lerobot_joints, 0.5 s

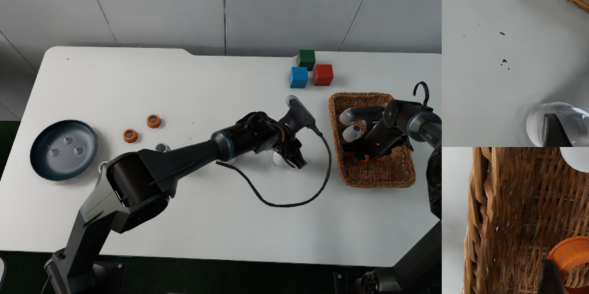R joints -7 112 -65 -1 45 -18, 345 -357 59, 0 0 -100, 17 -98 0, 38. L joints -53 129 -100 0 32 2, 347 -146 128, 32 -45 -83, -82 -57 0, 32. Camera -4 1 858, 41 4 -91, 4 -100 -2
{"right_j1.pos": -6.8, "right_j2.pos": 111.8, "right_j3.pos": -65.1, "right_j4.pos": -1.2, "right_j5.pos": 45.5, "right_j6.pos": -18.1, "right_grip.pos": 39, "left_j1.pos": -52.6, "left_j2.pos": 128.6, "left_j3.pos": -100.0, "left_j4.pos": -0.1, "left_j5.pos": 31.6, "left_j6.pos": 1.9, "left_grip.pos": 33}

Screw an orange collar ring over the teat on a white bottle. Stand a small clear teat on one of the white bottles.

{"right_j1.pos": 2.0, "right_j2.pos": 105.9, "right_j3.pos": -73.0, "right_j4.pos": -1.8, "right_j5.pos": 57.0, "right_j6.pos": -45.4, "right_grip.pos": 34, "left_j1.pos": -52.8, "left_j2.pos": 124.6, "left_j3.pos": -98.3, "left_j4.pos": 0.3, "left_j5.pos": 33.8, "left_j6.pos": 1.1, "left_grip.pos": 59}
